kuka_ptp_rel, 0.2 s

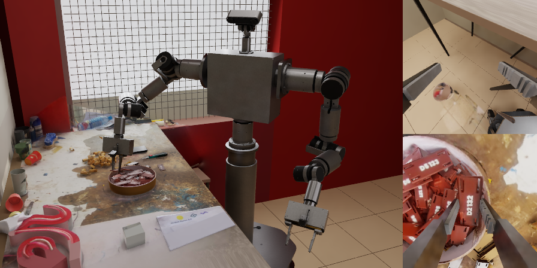R joints 123 -46 39 100 43 -76 -145, 403 -496 80, 27 4 -96, 14 -99 0, 28. L joints -79 -90 107 -99 21 42 -25, 503 427 21, 75 -1 -66, -1 -100 0, 78. Torso joints 56. Base. Camera 1692 668 874, -83 -45 -34, -47 88 0

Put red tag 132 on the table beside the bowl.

R: PTP_REL {A1 6.77, A2 -1.97, A3 -1.02, A4 -2.82, A5 5.57, A6 -7.36, A7 -1.26}
R: GRIP(22.3)
